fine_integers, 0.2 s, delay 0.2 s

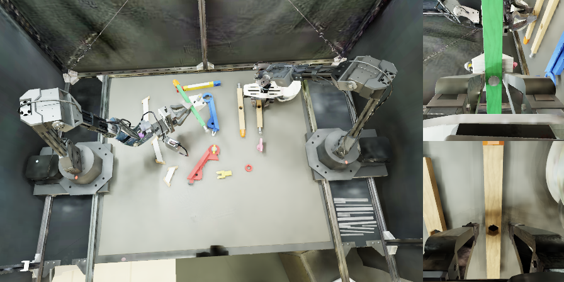R 231 -215 21, 0 0 -100, -7 -100 0, 36. L 167 64 153, 48 -87 -5, -3 5 -100, 20. Camera -283 1 1022, 34 -1 -94, -5 -100 -1
23067,-21476,2096,31379,-1104,72,3564,16681,6393,15304,-5169,19969,-18937,1970

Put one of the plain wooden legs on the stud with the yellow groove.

23059,-21578,1648,31359,-1186,58,3590,16666,6389,15294,-5155,19971,-18948,0
